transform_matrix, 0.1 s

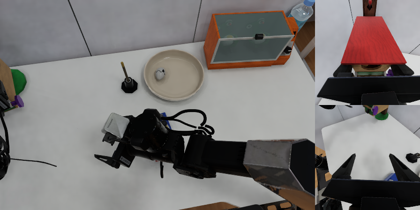R 280 139 136, 43 77 -47, 87 -49 0, 96. L 471 458 153, 95 25 -16, 26 -97 1, 85. Camera 82 49 673, 44 -8 -89, -18 -98 0
right matrix: 0.231 0.871 0.434 0.280 0.409 -0.492 0.768 0.139 0.883 0.000 -0.470 0.136; gripper: 0.096
left matrix: 0.148 0.258 0.955 0.471 0.054 -0.966 0.253 0.458 0.987 0.014 -0.157 0.153; gripper: 0.085

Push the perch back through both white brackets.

right matrix: 0.231 0.870 0.435 0.280 0.408 -0.493 0.768 0.139 0.883 0.000 -0.469 0.136; gripper: 0.097
left matrix: 0.147 0.258 0.955 0.470 0.055 -0.966 0.253 0.458 0.988 0.015 -0.156 0.152; gripper: 0.097
